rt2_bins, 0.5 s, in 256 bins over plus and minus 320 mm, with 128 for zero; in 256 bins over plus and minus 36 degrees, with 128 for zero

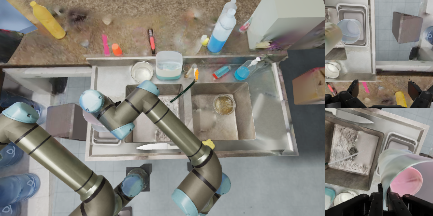R 394 327 737, 15 10 -98, -25 97 6, 6. L 374 662 862, 42 0 -91, 0 100 0, 87. Camera 188 77 1575, 24 -1 -97, -2 -100 0

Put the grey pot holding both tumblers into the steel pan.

0 129 152 119 127 130 130 255 128 128 128 128 128 128 0
